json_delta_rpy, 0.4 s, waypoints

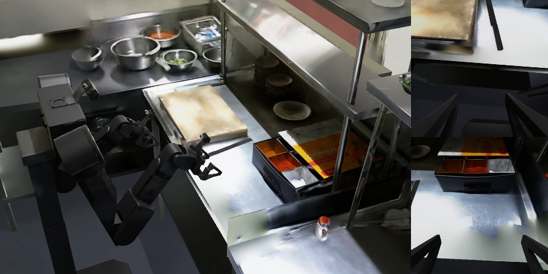R 567 -189 201, 85 -1 -52, -1 -100 0, 99. L 459 152 124, 75 4 -66, 6 -100 1, 59. Base. Camera -17 -1412 1248, 34 75 -56, 91 -41 0

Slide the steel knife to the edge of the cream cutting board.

{"right": {"position": {"x": 0.0, "y": 0.0, "z": 0.1}, "rotation": {"roll": 0.1, "pitch": -0.5, "yaw": -0.3}}, "left": {"position": {"x": 0.8, "y": -0.7, "z": 0.3}, "rotation": {"roll": -0.2, "pitch": 0.5, "yaw": -0.1}, "grip": 0.60}, "base": {"forward": 19.0, "left": -3.1, "turn_left": 0.0}}
